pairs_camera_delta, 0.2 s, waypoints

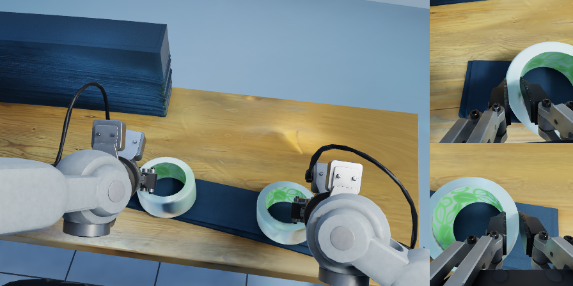R 171 112 905, 7 5 100, 99 9 -8, 17. L -132 62 948, 7 5 100, 99 9 -7, 14. Camera 806, 0 -65 -76

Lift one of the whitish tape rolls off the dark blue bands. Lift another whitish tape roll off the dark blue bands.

R: position x=+0 y=-6 z=-7 rotation rx=+0.0 ry=-0.1 rz=+0.0 grip=-17 | L: position x=-1 y=-6 z=-7 rotation rx=+0.0 ry=+0.0 rz=+0.1 grip=-14
